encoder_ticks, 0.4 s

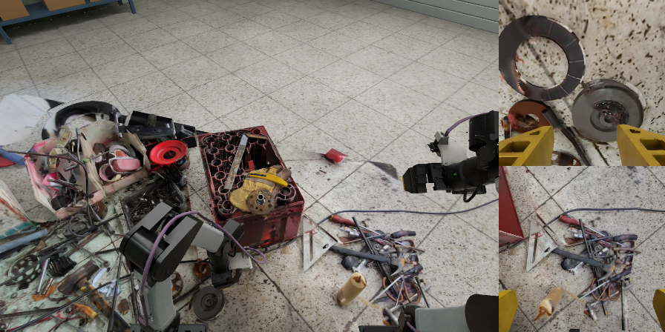R joints -13 78 98 -82 -7 -12, 283 -355 489, 48 1 -88, 1 -100 0, 94. L joints -32 106 38 -24 1 42, 197 185 111, -3 0 -100, -96 -27 3, 43. Camera -128 74 1007, 67 2 -74, 1 -100 -2
1897,2934,3168,1111,1971,1915,94,1683,3250,2481,1776,2058,2529,43

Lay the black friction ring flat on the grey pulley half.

1897,2934,3168,1111,1971,1915,94,1666,3392,2513,1895,2044,2572,43
